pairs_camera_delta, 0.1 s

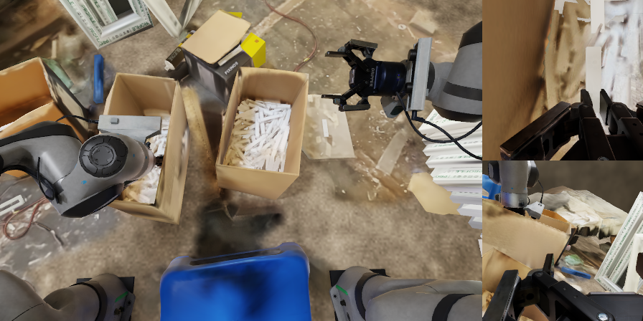R 182 -188 600, -100 -6 -2, 6 -99 -11, 88. L -259 3 773, -12 3 99, 99 -1 12, 14. Camera 907, 1 -32 -95

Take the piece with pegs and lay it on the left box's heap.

R: position x=+0 y=+0 z=+0 grip=+1 | L: position x=-3 y=+1 z=+7 rotation rx=-0.4 ry=-1.0 rz=+0.4 grip=+13
